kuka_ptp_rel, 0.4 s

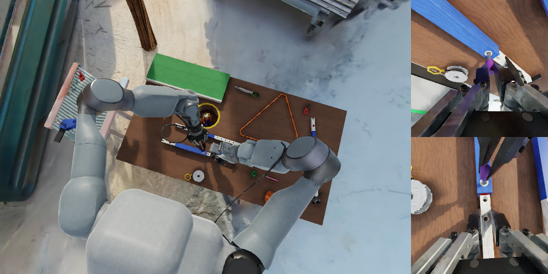R joints -150 -69 56 94 72 5 -8, 360 -40 168, -1 49 -87, 100 1 -1, 14. L joints -20 -69 98 -75 146 12 -50, 364 6 202, -38 -35 -86, 71 -71 -3, 10. Camera 115 -83 1541, 23 7 -97, 30 -95 0

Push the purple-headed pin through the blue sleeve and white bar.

R: PTP_REL {A1 -0.02, A2 0.07, A3 -0.16, A4 -0.08, A5 -0.09, A6 0.16, A7 -0.04}
R: GRIP(0.0)
L: PTP_REL {A1 0.05, A2 0.03, A3 0.06, A4 -0.06, A5 0.06, A6 0.00, A7 0.13}
L: GRIP(0.0)
